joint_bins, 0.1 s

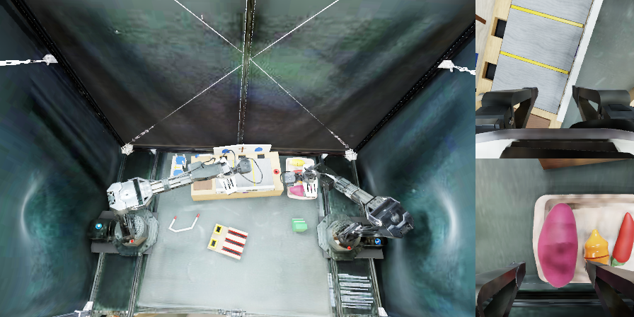R joints -54 -10 40 1 59 -53, 210 -315 82, 0 -1 -100, 100 -2 0, 65. L joints 23 13 -5 5 67 0, 204 46 171, 18 -21 -96, -92 -38 -9, 45. Camera -198 29 1249, 43 -2 -90, 2 -100 3

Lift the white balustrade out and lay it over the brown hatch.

128 128 128 128 128 128 254 128 133 119 125 134 132 158
